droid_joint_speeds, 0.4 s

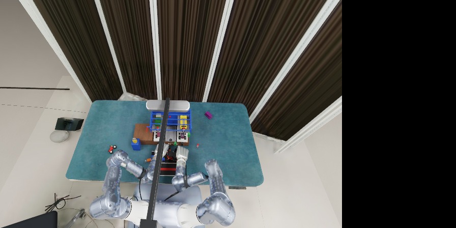R joints 64 -117 23 -92 -12 97 -39, 388 -34 55, 17 72 -68, 98 -22 1, 33, tips -22 96 109, -39 123 133, -34 77 77, -48 82 64, -65 80 58. L joints -73 -106 -13 -93 11 77 40, 394 4 37, -6 -48 -88, 99 -14 1, 41, tips -5 95 121, 12 127 148, 13 82 72, 32 78 72, 49 80 66. Camera -93 -35 1273, 56 3 -82, 5 -100 0

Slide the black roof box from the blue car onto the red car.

[0.08, 0.04, -0.05, -0.01, 0.09, 0.02, 0.09, 0.83, 0.000, 0.000, 0.000, 0.000, 0.000, 0.000, 0.000, 0.000, 0.000, 0.000, 0.000, 0.000, 0.000, 0.000, 0.000, 0.01, 0.01, 0.01, 0.00, 0.00, -0.01, 0.00, 0.75, 0.000, 0.000, 0.000, 0.000, 0.000, 0.000, 0.000, 0.000, 0.000, 0.000, 0.000, 0.000, 0.000, 0.000, 0.000]
